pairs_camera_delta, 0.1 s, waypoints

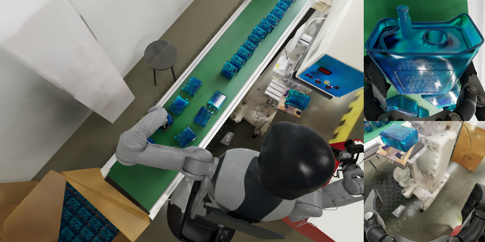R 836 104 1056, -6 -86 50, 100 -7 1, 121. L -128 6 1280, 0 14 99, -47 -87 13, 105. Camera 1290, 0 -24 -97

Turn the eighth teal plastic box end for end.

L: position x=+1 y=+2 z=+9 rotation rx=+1.1 ry=+2.2 rz=-18.7 grip=-41
